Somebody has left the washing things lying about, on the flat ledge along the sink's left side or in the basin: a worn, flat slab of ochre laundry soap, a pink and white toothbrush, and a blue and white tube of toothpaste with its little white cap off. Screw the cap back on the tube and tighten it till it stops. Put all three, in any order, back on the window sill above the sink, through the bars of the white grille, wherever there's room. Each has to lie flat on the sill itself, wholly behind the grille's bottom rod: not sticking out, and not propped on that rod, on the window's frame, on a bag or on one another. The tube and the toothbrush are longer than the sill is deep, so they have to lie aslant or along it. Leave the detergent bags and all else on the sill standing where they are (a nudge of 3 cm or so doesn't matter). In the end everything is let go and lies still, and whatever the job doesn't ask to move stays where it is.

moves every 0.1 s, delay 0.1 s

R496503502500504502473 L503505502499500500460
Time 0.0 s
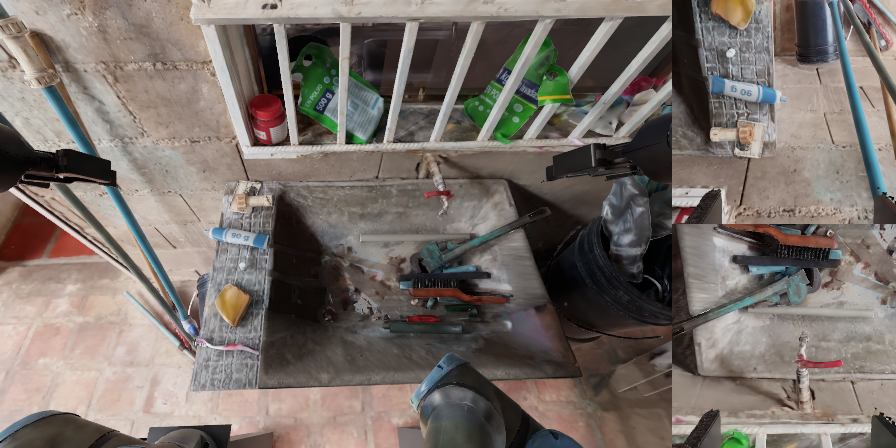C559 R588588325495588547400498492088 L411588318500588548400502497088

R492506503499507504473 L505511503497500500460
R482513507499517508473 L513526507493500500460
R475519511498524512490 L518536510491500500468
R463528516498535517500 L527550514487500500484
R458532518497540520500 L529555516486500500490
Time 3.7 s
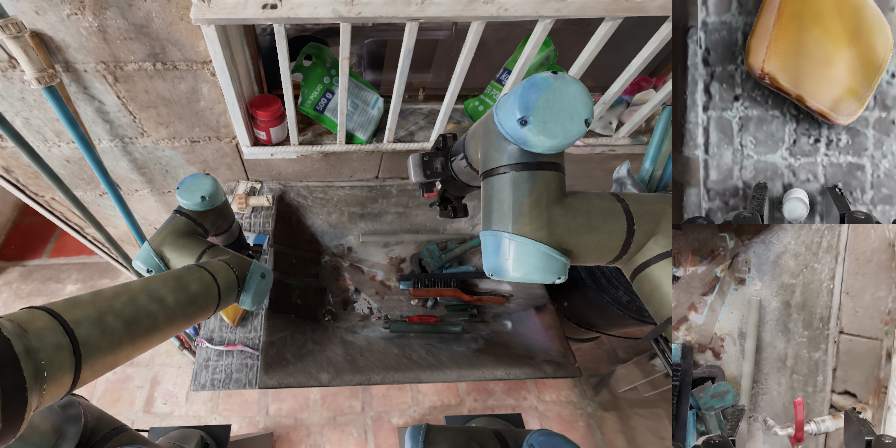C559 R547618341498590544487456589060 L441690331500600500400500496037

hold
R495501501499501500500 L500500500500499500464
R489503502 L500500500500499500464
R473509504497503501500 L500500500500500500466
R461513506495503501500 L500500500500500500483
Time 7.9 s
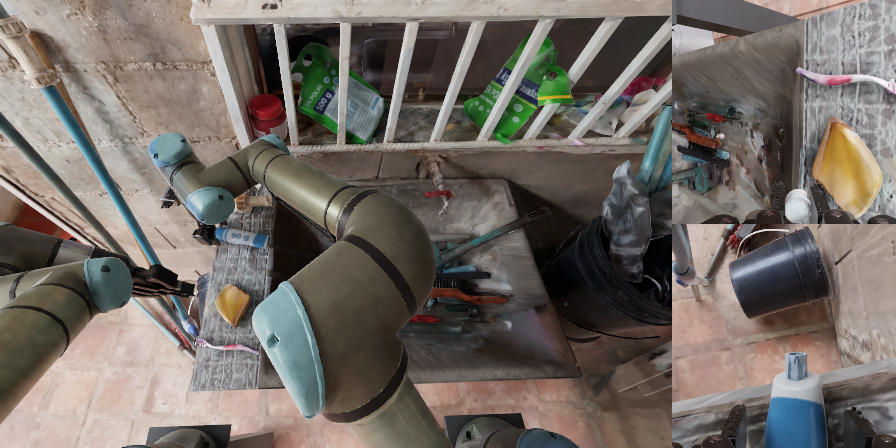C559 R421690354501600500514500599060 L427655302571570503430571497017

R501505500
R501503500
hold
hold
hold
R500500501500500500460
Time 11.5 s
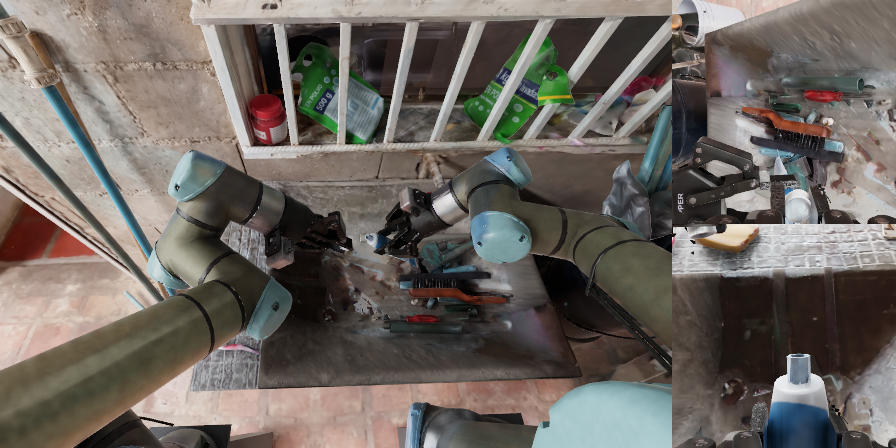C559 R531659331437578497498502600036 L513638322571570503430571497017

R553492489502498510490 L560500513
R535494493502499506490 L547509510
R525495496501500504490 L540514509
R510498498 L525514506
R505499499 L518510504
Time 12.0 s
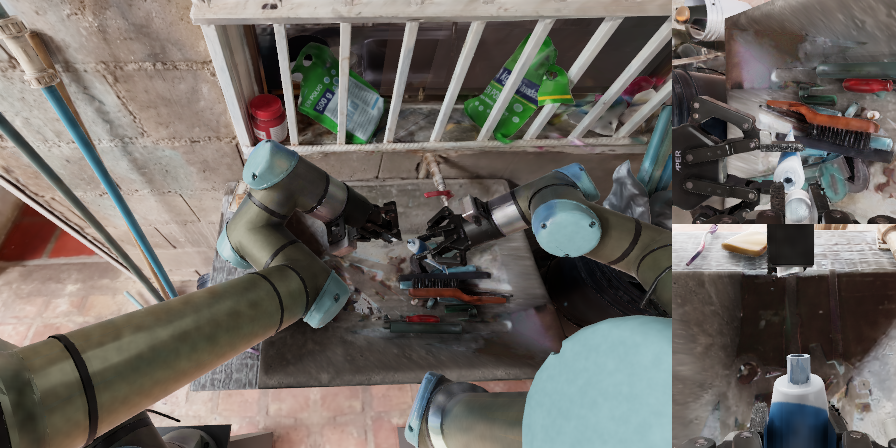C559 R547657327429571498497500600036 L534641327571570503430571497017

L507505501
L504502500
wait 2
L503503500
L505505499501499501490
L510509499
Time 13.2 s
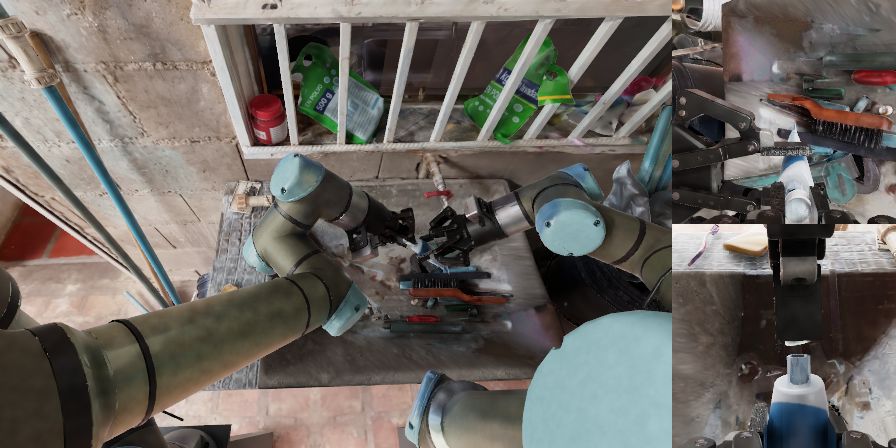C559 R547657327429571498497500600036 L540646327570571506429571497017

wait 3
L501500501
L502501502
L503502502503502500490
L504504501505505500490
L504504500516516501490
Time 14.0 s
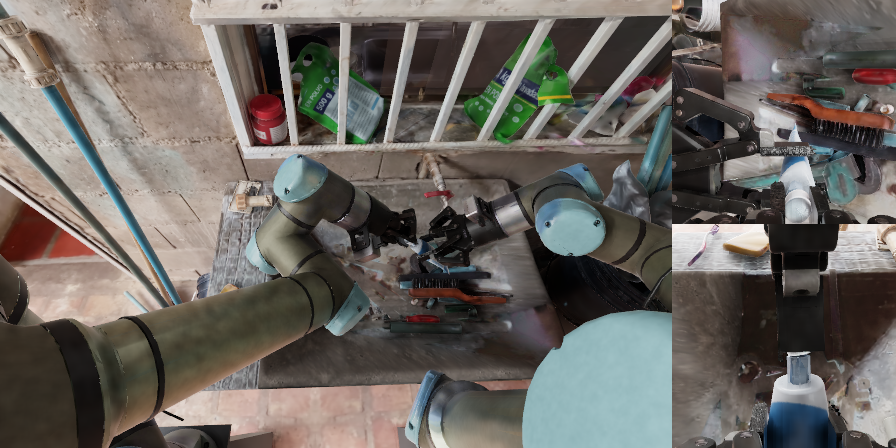C559 R547657327429571498497500600036 L542646328571571506429571501017

L503504500524525502490
L503503500532532502490
L503503500532533502490
L503504500528528502490
L503504500522522502490
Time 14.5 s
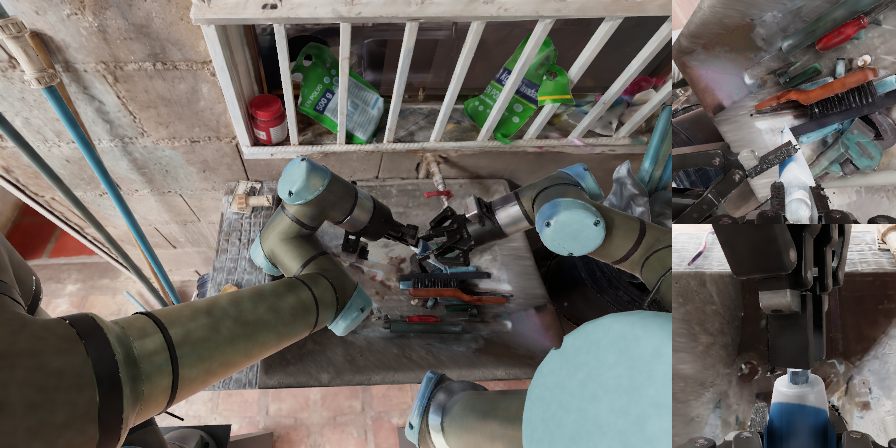C559 R547657327429571498496500600036 L543648328571571506441555559017

L503504500512511501490
L503504500505505501490
L502503500505505501490
L501503500509510501490
L500503499520521502490
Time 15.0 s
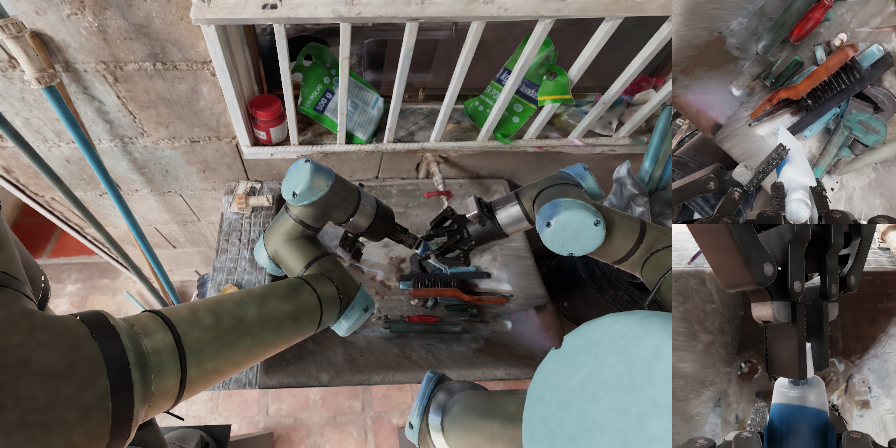C559 R548657327430571498496500600036 L544649328571570506449545573017

L500503499527528502490
L499503500534534503490
L499503500534534503490
L499503500535535504490
L499503500534534504490
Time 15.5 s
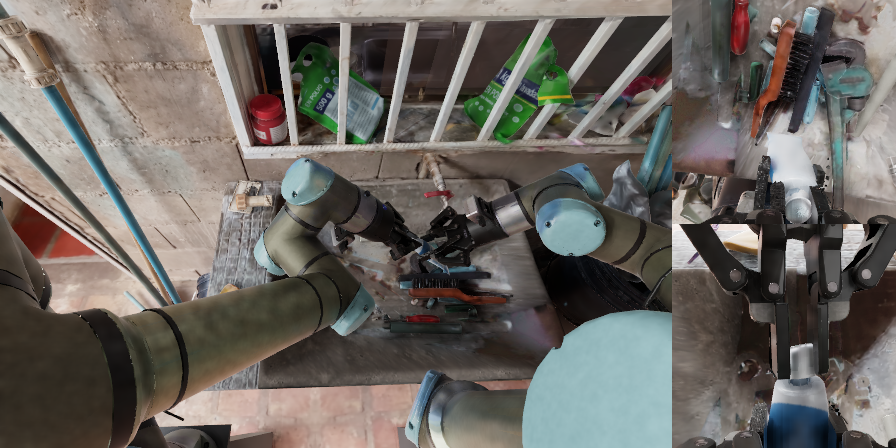C559 R548657327430571498496500600036 L544649328571570506494498600017

L500502500535535503490
L499501500534535503490
L500501500535535503490
L499501500535534503490
L499500500535535502490
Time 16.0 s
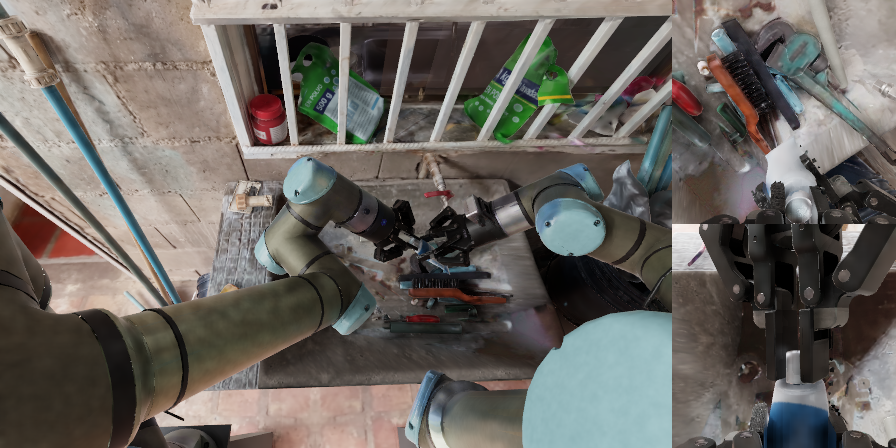C559 R547657327429571498497500600036 L544649328570571506546448572017

L499501500535535503490
L499501500535536503490
L500500500536536503490
L500500500539539503490
L500500500541541503490
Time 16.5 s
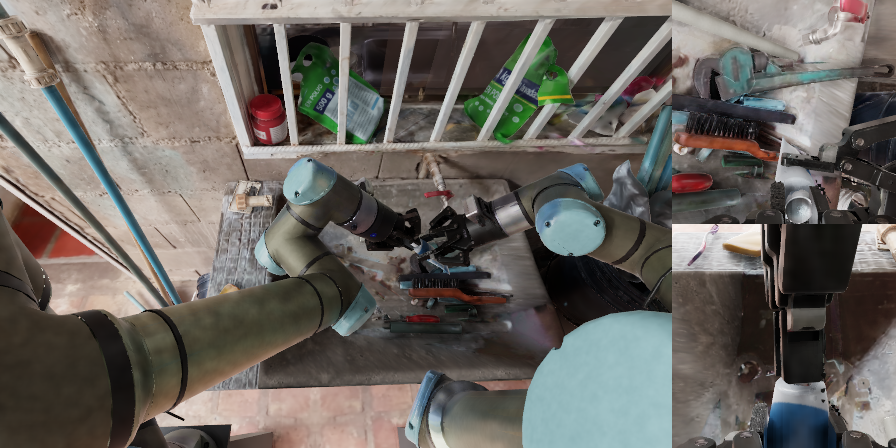C559 R547657327429571498497500600036 L544649328570571506571430508017

L500500500543543503490
L499500500544544503490
L499500500544544503490
L499500500543543503490
L500500500534534503490
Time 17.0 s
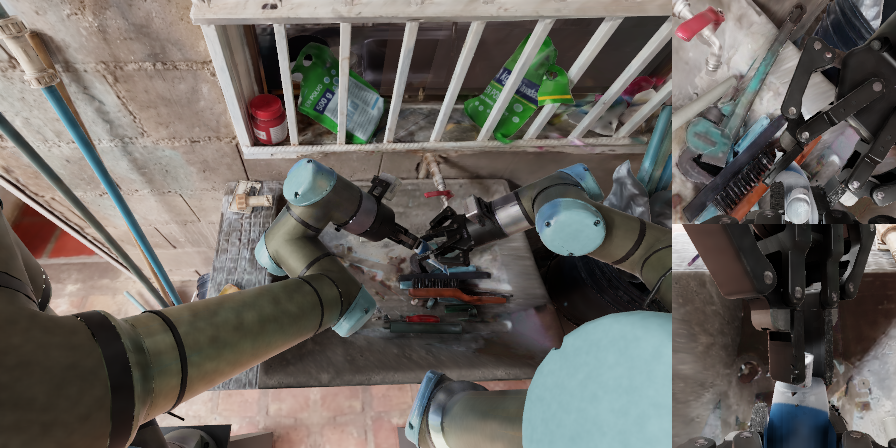C559 R547657327429571498497500600036 L544649329570571506548459423017

L500500500526525502490
L499500500512512501490
L499500500505505500490
L498499499
L498498500
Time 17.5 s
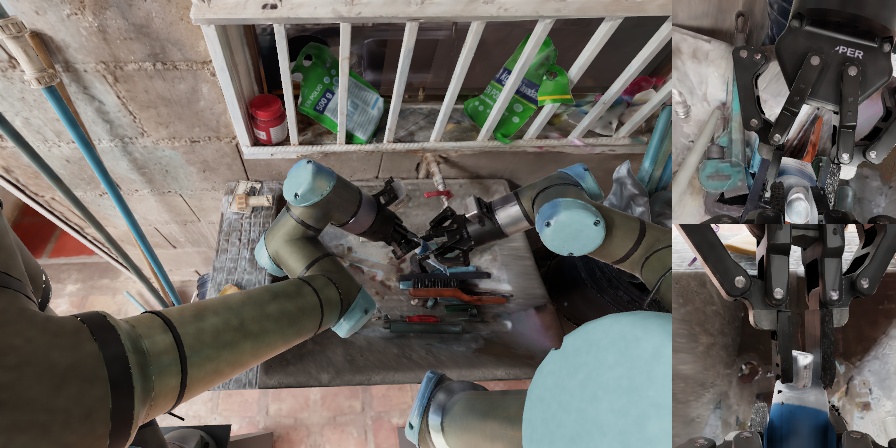C559 R547657327429571498496500600036 L544649328571571507524485404017

L498499500
L498499500
hold
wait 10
L499498500500500500524
L499498500500500500524
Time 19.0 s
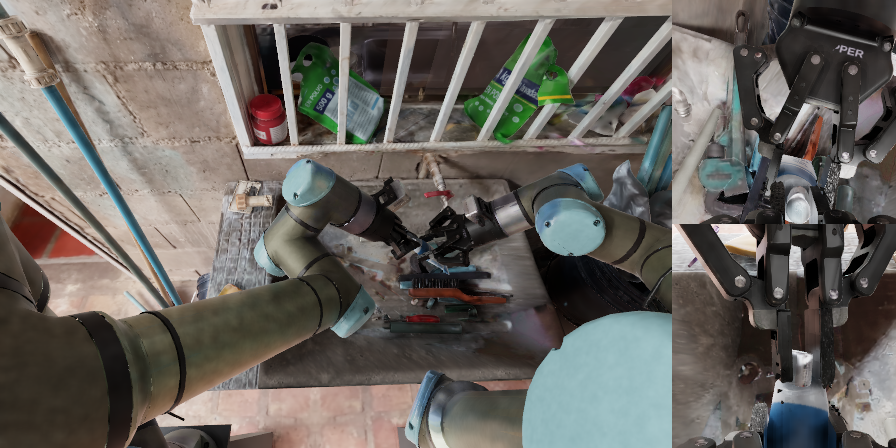C559 R547657327429571498497500600036 L544649328570571507524485404017

L499498500500500500524
L499499500501500500513
L498497499
L496496499
L485485498
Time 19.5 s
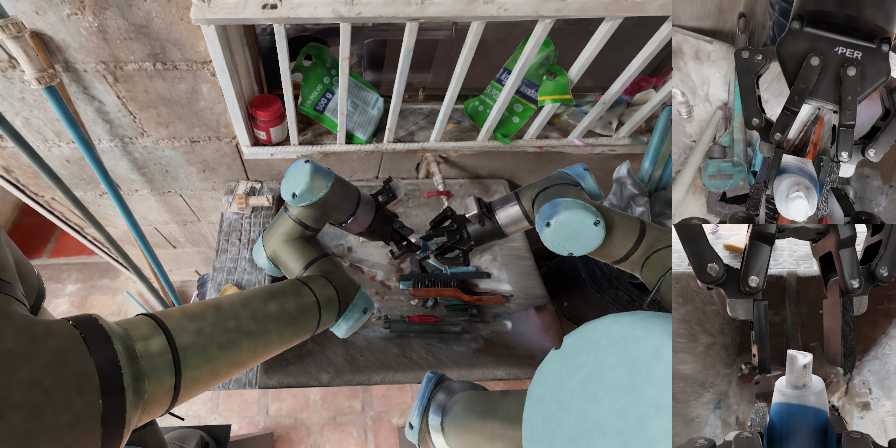C559 R547657327429571498496500600036 L543648328570571507524486404041

L474476498
L463469495
L460471493
R501497503504497500490 L453476487
R501494505508495500490 L447479484
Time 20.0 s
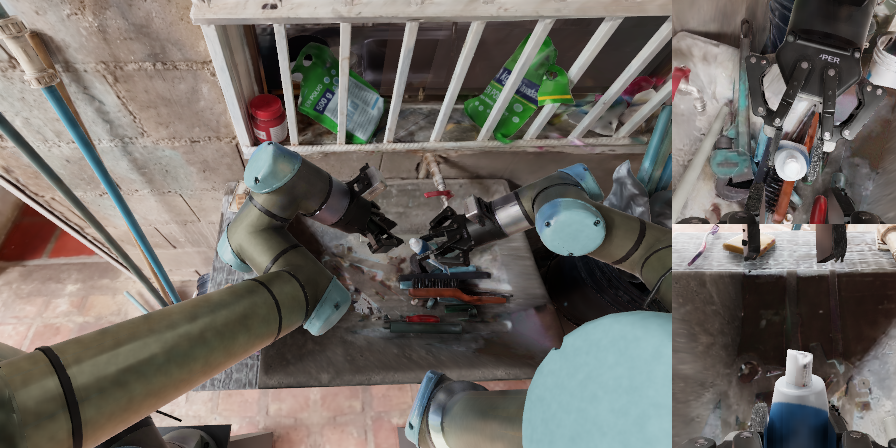C559 R547657327429571498496499600036 L528636326570571507524486404041

R502485511519488500490 L441482480
R503479516527484500490 L439483479
R504471522538477498490 L438484477
R505468525542475497490 L438484477
R505465527546473494490 L438484477
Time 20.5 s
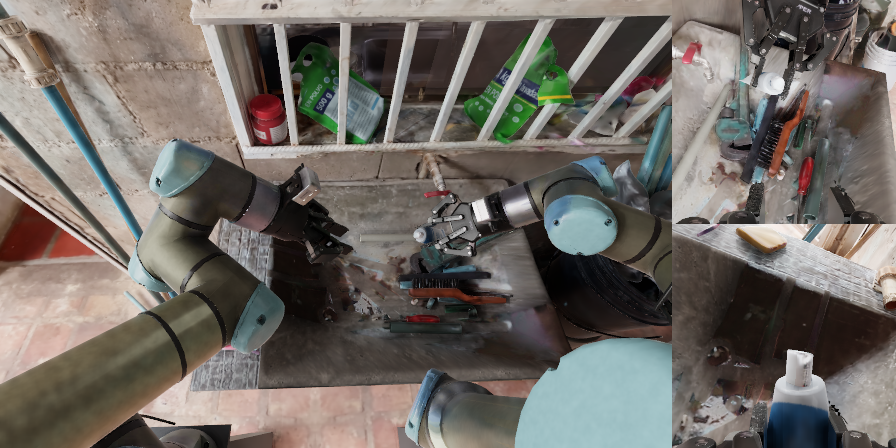C559 R548649333429570508473463589036 L503629317570571507524486404041

R505465527545473493490 L438484477
R505465527545473490490 L438484477
R505464527545473489490 L438484477
R505465527545474486490 L438484478
R505464526545475485490 L438484478
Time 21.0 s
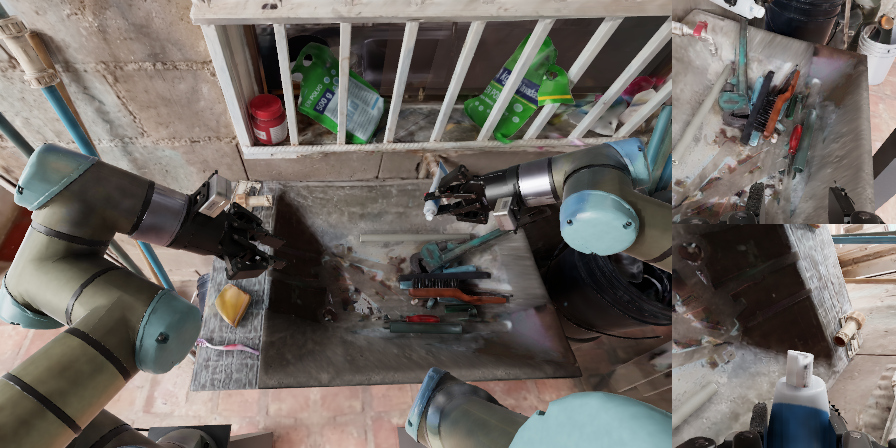C559 R551634345430567527439425526036 L475621306570571507524486404041

R504468523539478485490 L438483478
R504471521534481486490 L438483478
R503480515523487489490 L438483478
R501486510517492492490 L439483478
R500493504507496497490 L439483478
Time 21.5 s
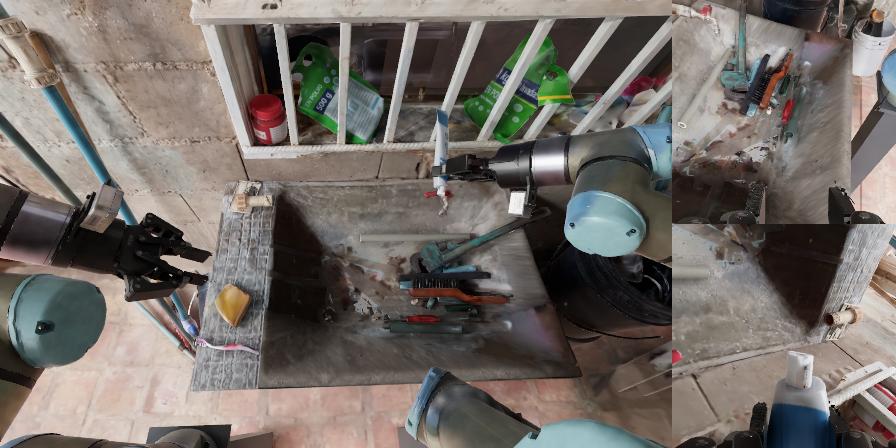C559 R553622355433562541426441468036 L447614296570571507524486404041

R499497502503498499490 L438483478
L438483478
L438484478
L440484479
L442485480
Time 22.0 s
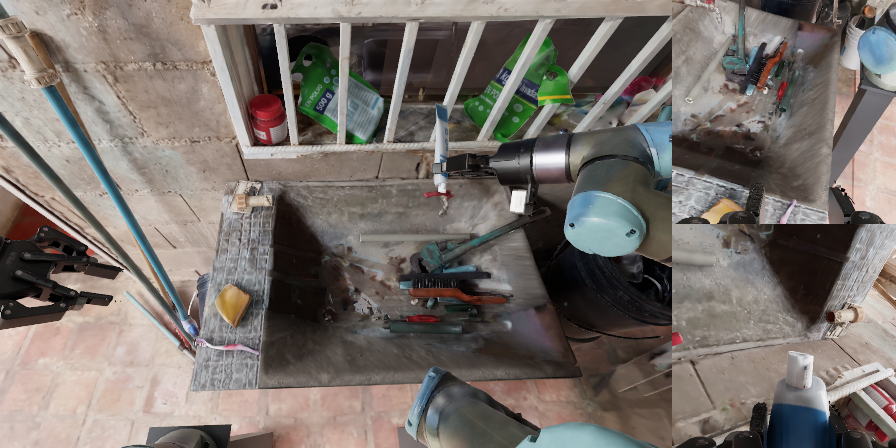C559 R552621355433561542425444464036 L419606285570571507524486404041

L457489485
L471493490
L488497496
L494499498
hold
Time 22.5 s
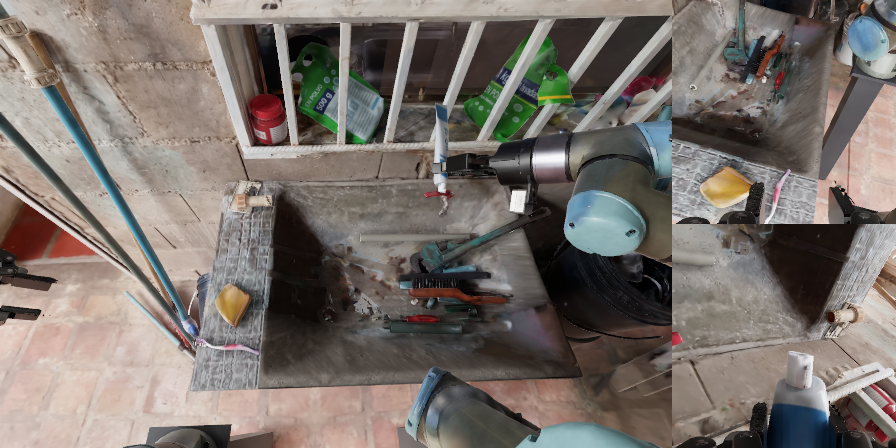C559 R552621356433561542425444464036 L404602280570571507524486404041

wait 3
R499500503
R498500506500501500490
R496501515
R494503521500502499490
R491504529500503499490
R490504532500504499490
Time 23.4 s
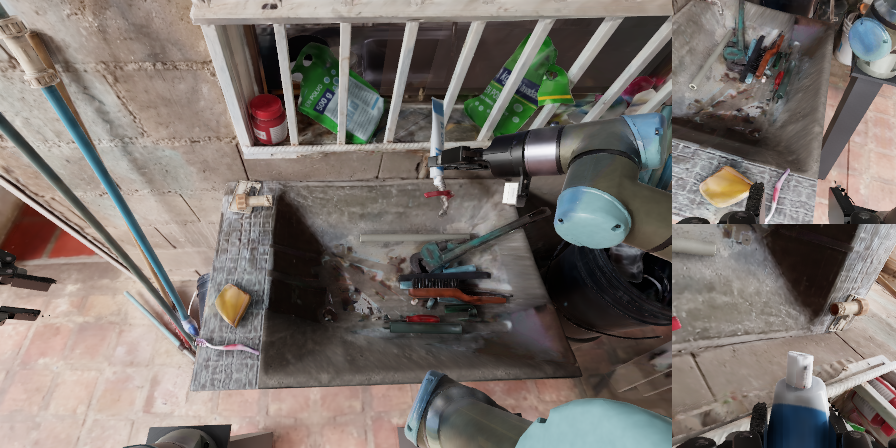C559 R551621361434562544424445465036 L403602280570571507524486404041

R490504535500504499490
R490504535500503499490
R490504535500503499490
R490504535500504499490
R493504532499508499490
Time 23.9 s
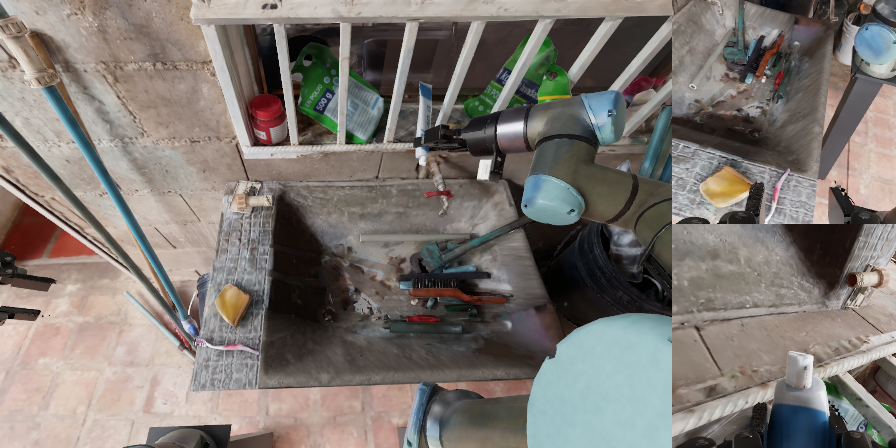C559 R546623377438563547422446469036 L403602280570571507524486404041

R495504528499511498490
R500503522498515498490
R502502519498518498490
R505502517498521498490
R504502517498521498490
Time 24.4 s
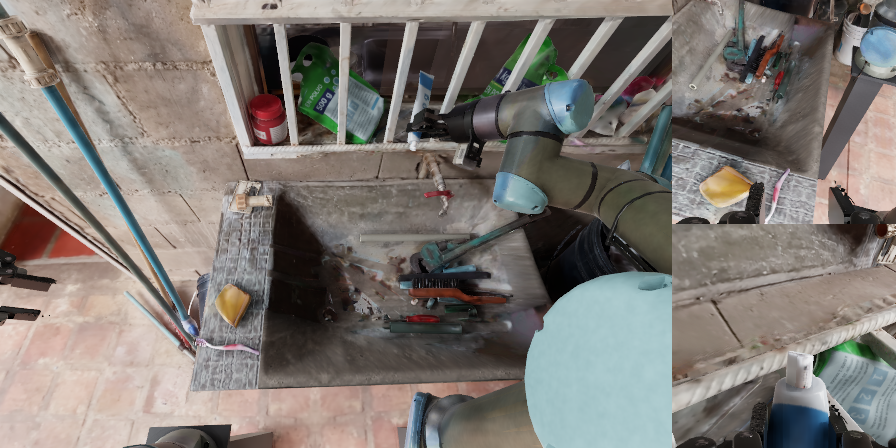C559 R545624388451565558416448488036 L403602280570571507524486404041

R504503516499521499490
R504503516499521499490
R505502516500522501490
R505503516499522502490
R505502515499523505490
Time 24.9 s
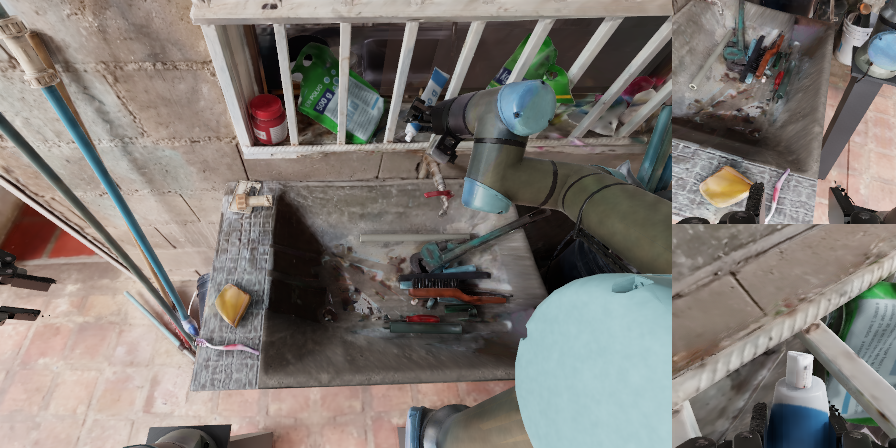C559 R547625396474567570416448518036 L403602280570571507524486404041

R505503514498524507490
R505503513499525510490
R505503514500525511490
R505503513501524511490
R505503513501524511490
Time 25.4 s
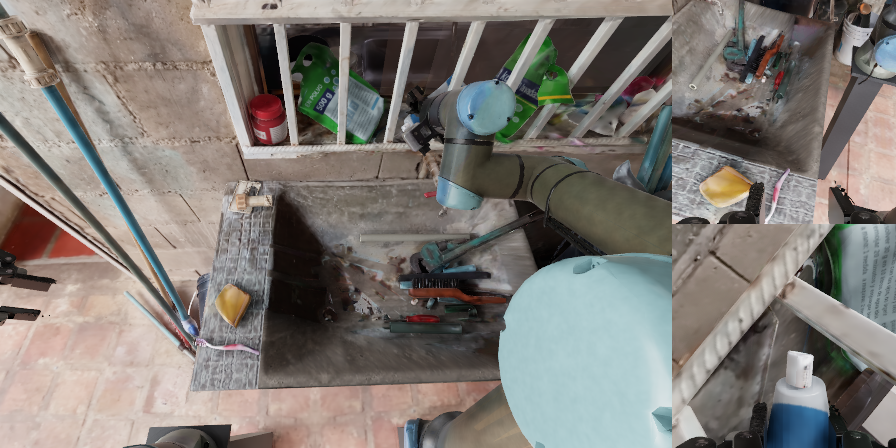C559 R549626402493566575436439547036 L403602280570571507524486404041

R504504513501523512490
R503505514502521513490
R500508515501517516490
R497510515500514518490
R494512516499511519490
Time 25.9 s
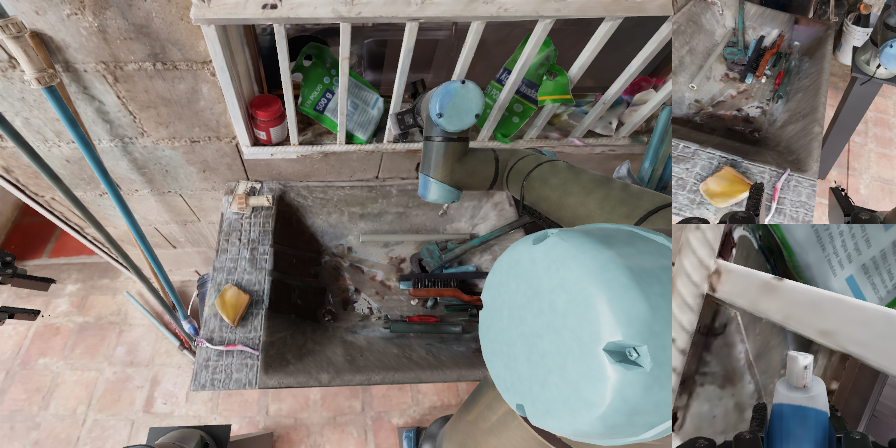C559 R549629409503565576473427563036 L403602280570571507524486404041

R494513515498510519490
R495513513498506515490
R496512511497504511490
R498512508497500505490
R498511507497498503490
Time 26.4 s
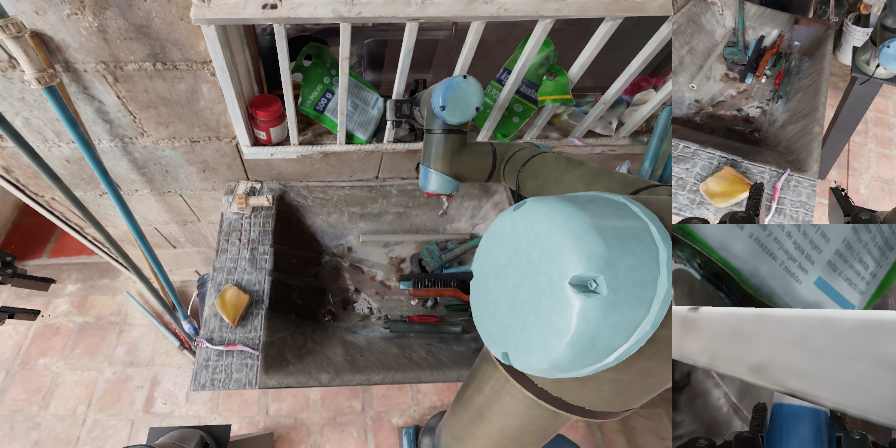C559 R547634414496567574494426567036 L403602280570571507524486404041

R499508504498498501490
R499505503
R501503501
R501502500
hold
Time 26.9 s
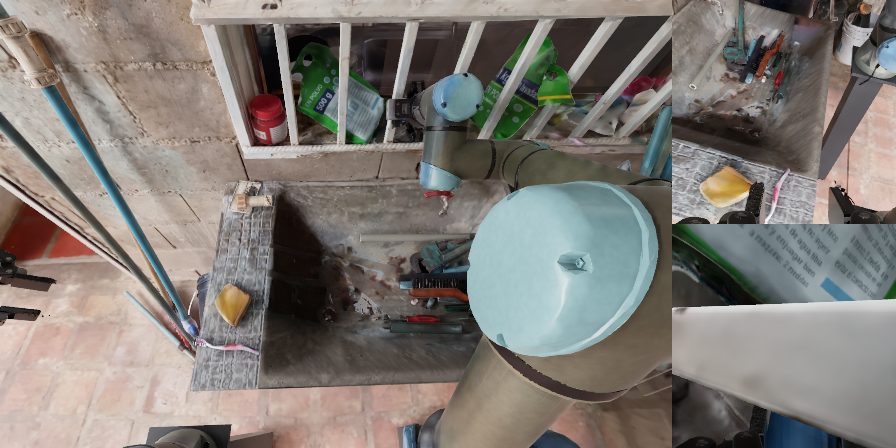C559 R546637416494569572494428569036 L403602280570571507524486404041

hold
R501500500500499500514
R500500499500499500511
R500500499500499500511
R500500499500500500506
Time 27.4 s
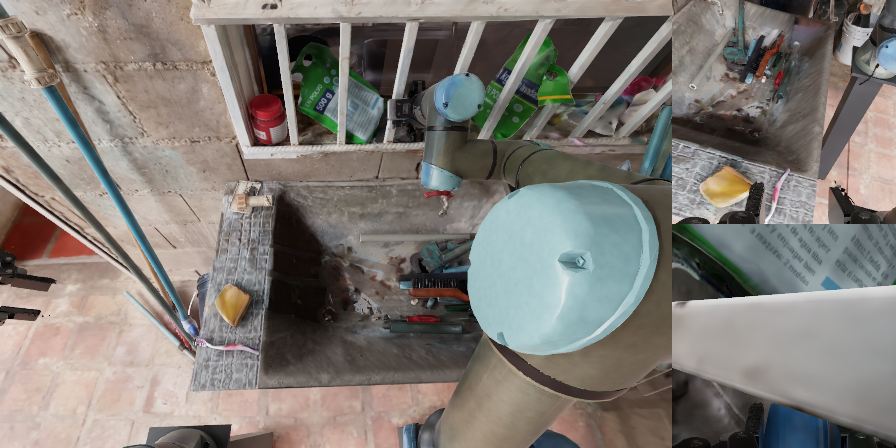C559 R546637416494569572494428569047 L403602280570571507524486404041

hold
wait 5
R500499499
R500497497
R500494493
R501492490
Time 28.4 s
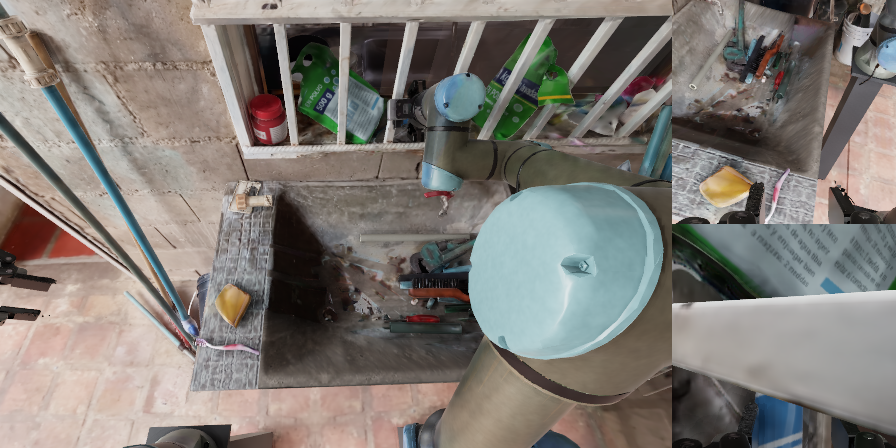C559 R546636415494569572493427568046 L403602280570571507524486404041

R501488486
R501486483
R502482477
R502479472
R503475466
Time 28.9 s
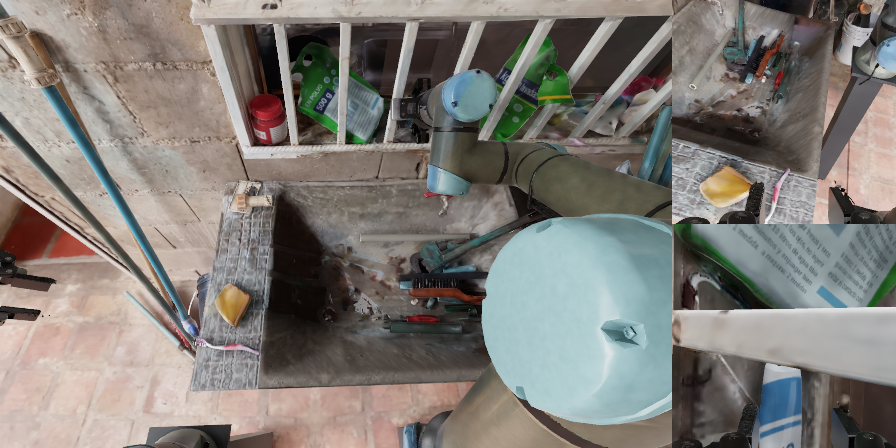C559 R547629406494569572493427568046 L403602280570571507524486404041

R502473463
R503472462
R503472462
R502474461499499499500
R500476460499498498500
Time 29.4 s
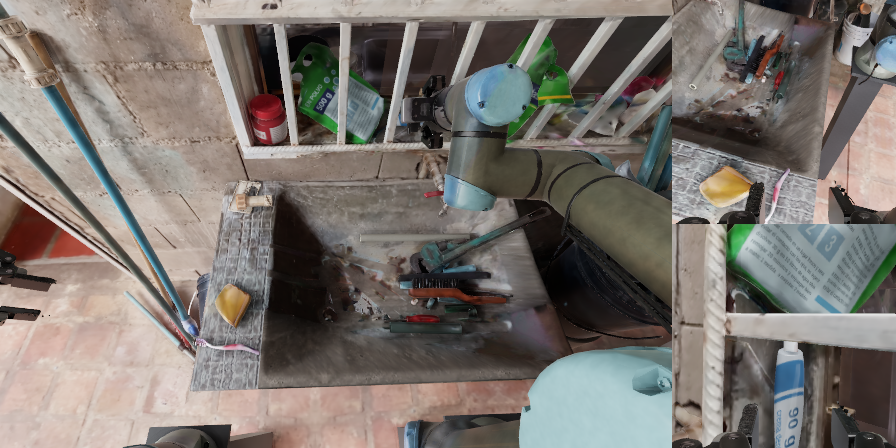C559 R548616389494569572493428569046 L403602280570571507524486404041

R490487456497493493494
R481497452495489488494
R468510446493481481494
R462517444492477478500
R458523442491473477500
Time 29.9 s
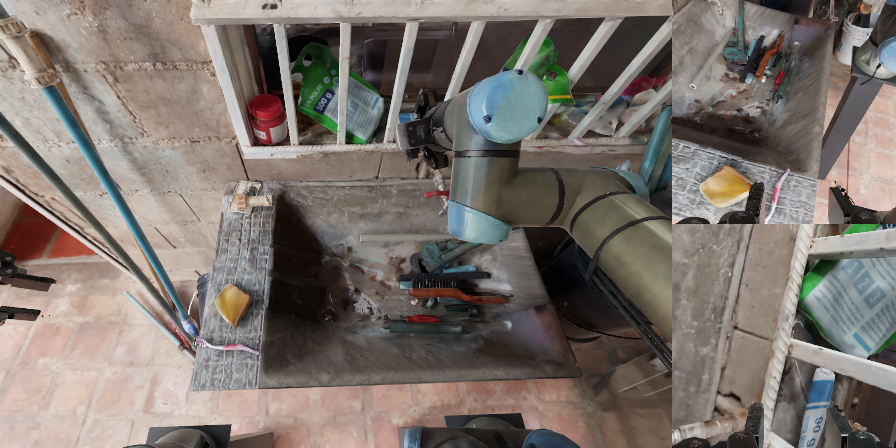C559 R539615366494575565464437569040 L403602280570571507524486404041

R458523442490473478500
R458523441490472479500
R458522441491472480500
R458523441491470481500
R458522442490470481500
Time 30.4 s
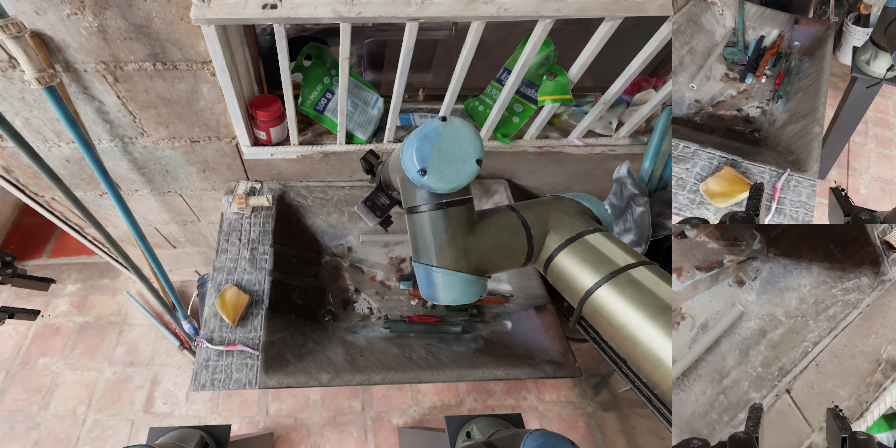C559 R520625340495586551420466550040 L403602280570571507524486404041

R457523442490469482500
R457522442490469484500
R457522442490468486500
R458523441490468486500
R458522442491467487500
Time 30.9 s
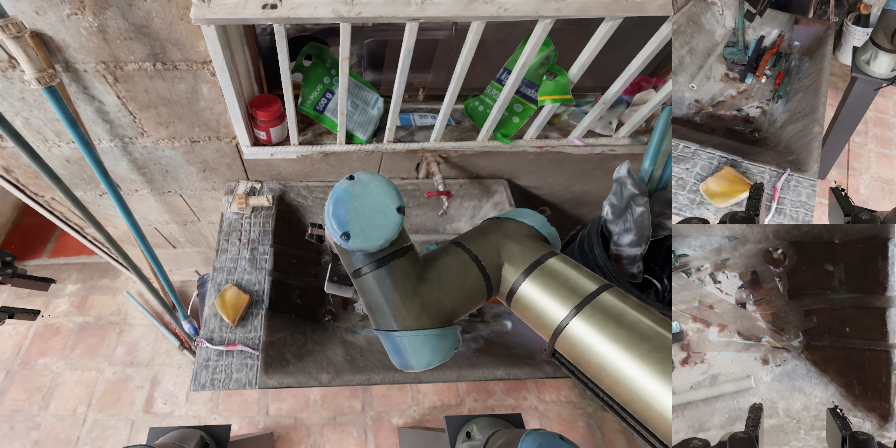C559 R503634315496593537401491511040 L403602280570571507524486404041

R458522443490467488500
R457523447490466489500
R455525451490466490500
R454528459491465492500
R454530465491464492500
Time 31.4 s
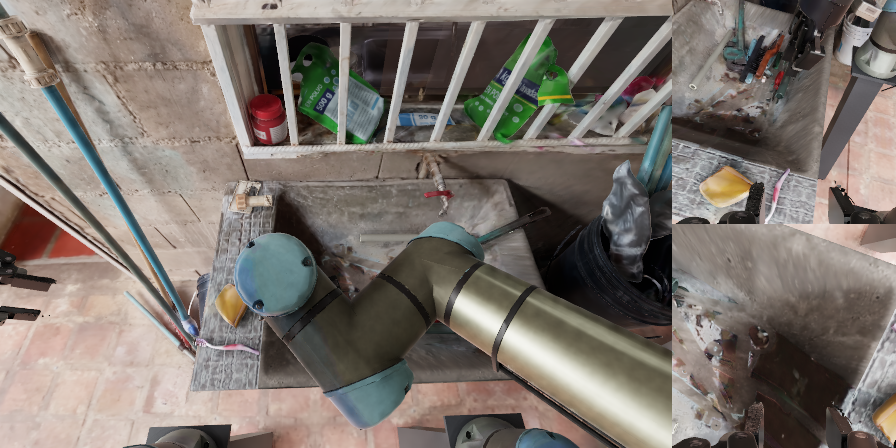C559 R483645291498598521409507459040 L403602280570571507524486404041

R453533475492462493500
R451535482492462494500
R450538491492461496500
R449539495492461496500
R454536498494464497500
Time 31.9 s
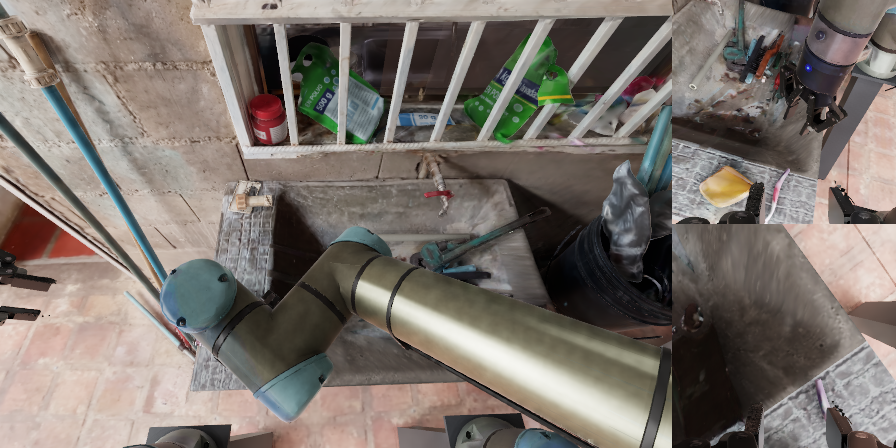C559 R462660281499600507449505414040 L403602280570571507524486404041

R459532498495468498500
R472523499496478499500
R480516499497485500500
R491507500498494500500
R496503500
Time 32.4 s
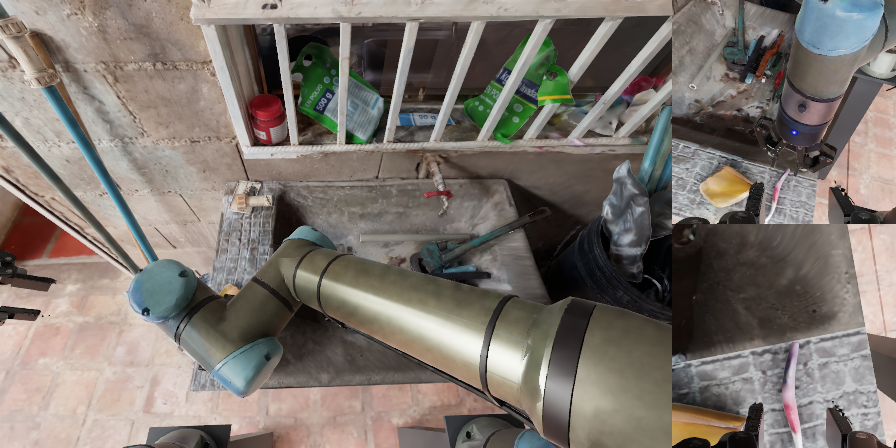C559 R447672280500600500487500401040 L403602280570571507524486404041

hold
hold
hold
R499505500
R499509500
R498520501500498500500
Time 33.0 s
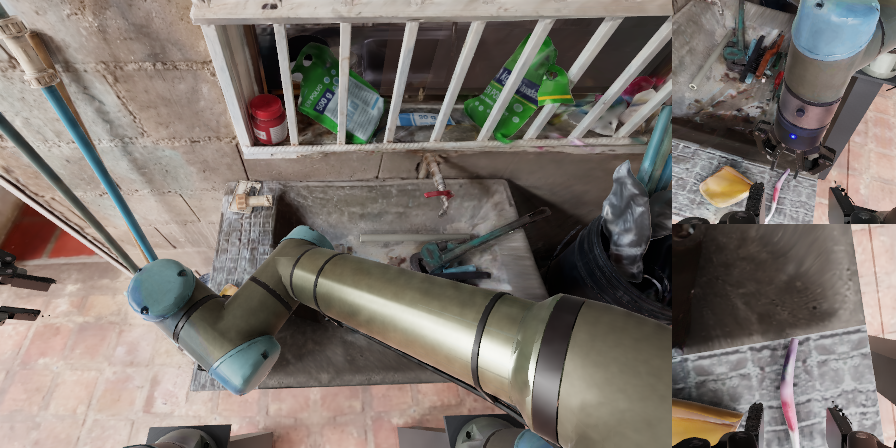C559 R447673280500600499487499401040 L403602280570571507524486404041

R498529501500497500500
R497535501500496500500
R497535501500497500500
R499530500
R500524499
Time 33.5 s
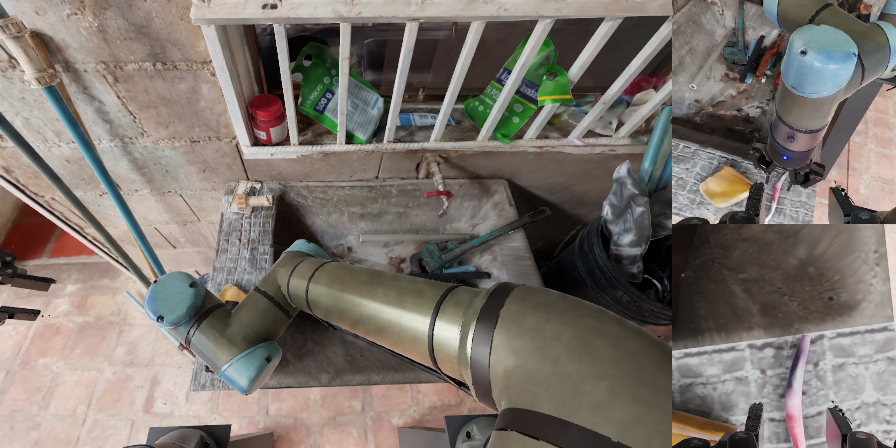C559 R445685281500600499491499400040 L403602280570571507524486404041

R501515499
R500510499
R500505499
R500502499
hold
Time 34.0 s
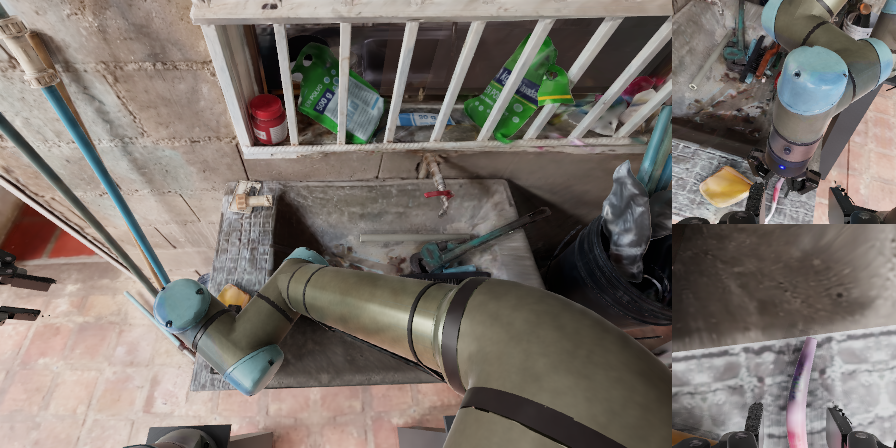C559 R445691281500600499492499400040 L403602280570571507524486404041

hold
R501500499500500500460
R501500499500500500460
R501500499500500500461
R499500500500500500478
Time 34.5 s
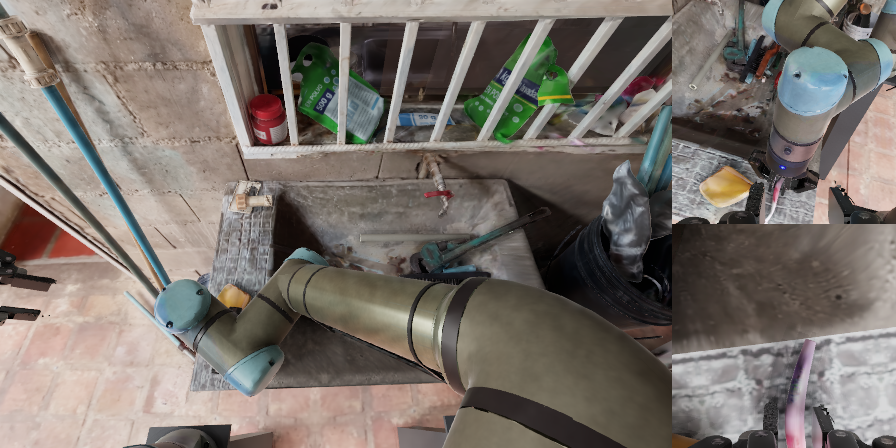C559 R446691281500600499492499400017 L403602280570571507524486404041

R499500500500500500484
R500499500500500500484
R500495500500500500484
R500490500
R500476500
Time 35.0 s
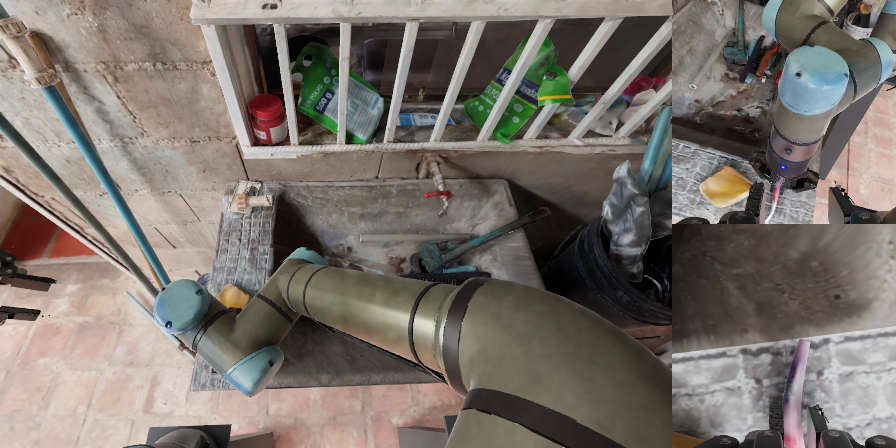C559 R446690281500600499492499400017 L403602280570571507524486404041

R499464501
R501452502
R503448503
R514450509502503502490
R522456514502505503490
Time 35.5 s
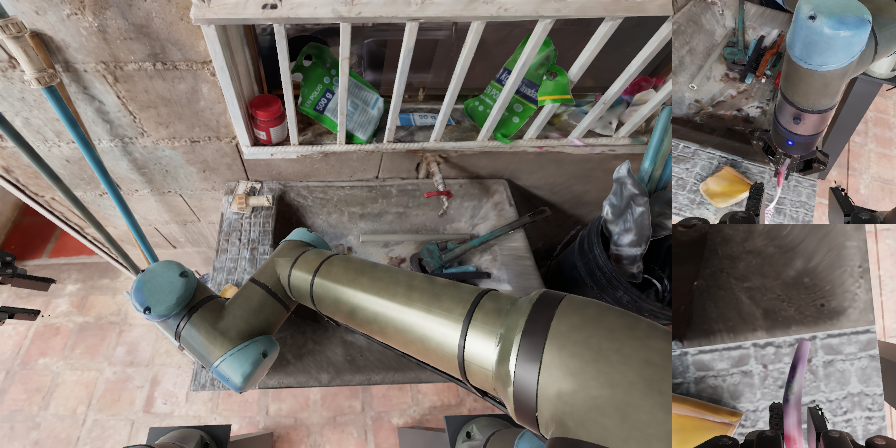C559 R447670282500600500491500400017 L403602280570571507524486404041

R538467522503509504490
R546474527503511504490
R557481533504513506490
R560483535504514507490
R563485536504514508490
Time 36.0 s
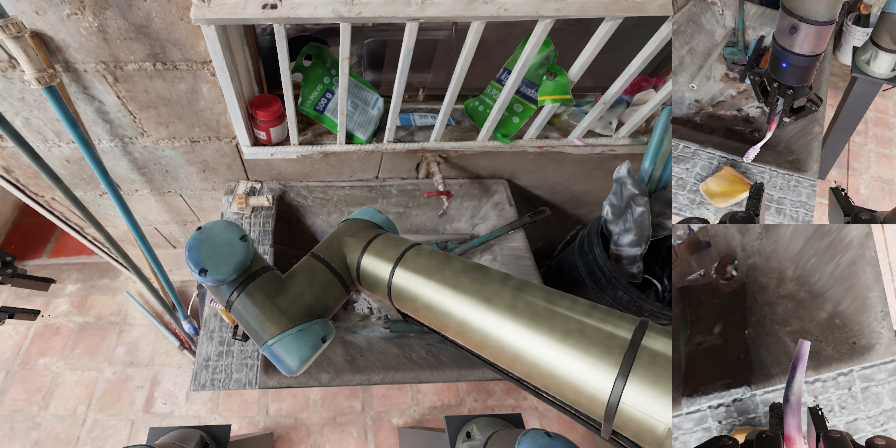C559 R465659293493600505476503403017 L403602280570571507524486404041

R562485536504514508490
R563485537504514508490
R563485537503514508490
R563485537503514508490
R563485536503514509490
